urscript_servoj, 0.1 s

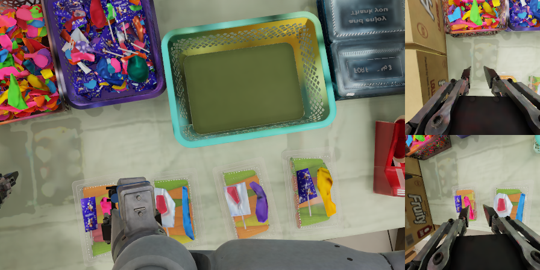R joints 5 78 -54 92 147 -7 73, 449 145 104, 19 27 -94, -5 -96 -29, 33. L joints -47 -30 103 -92 -131 39 -26, 548 341 122, 31 -6 -95, -5 -100 5, 29. Camera 506 -12 783, 7 -1 -100, -19 -98 0
servoj([0.0803, 1.3544, -0.9342, 1.6045, 2.5605, -0.1210, 1.2814]) # right
rq_move(171) # right
servoj([-0.8168, -0.5227, 1.7912, -1.6040, -2.2799, 0.6859, -0.4615]) # left
rq_move(181) # left

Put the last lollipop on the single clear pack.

servoj([0.0996, 1.2966, -0.9523, 1.6897, 2.5300, -0.0894, 1.3284]) # right
rq_move(169) # right
rq_move(182) # left
